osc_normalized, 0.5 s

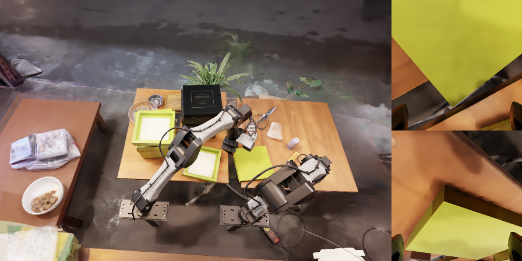R 175 -365 71, 29 27 -92, -66 75 1, 87. L 305 -182 67, -15 -28 -95, -88 47 0, 87. Camera -162 10 1000, 51 1 -86, 5 -100 3

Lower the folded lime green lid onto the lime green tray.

[0.025, 0.034, -0.232, -0.002, 0.001, 0.000, -0.80, -0.003, -0.005, -0.245, 0.002, -0.002, 0.002, -0.80]
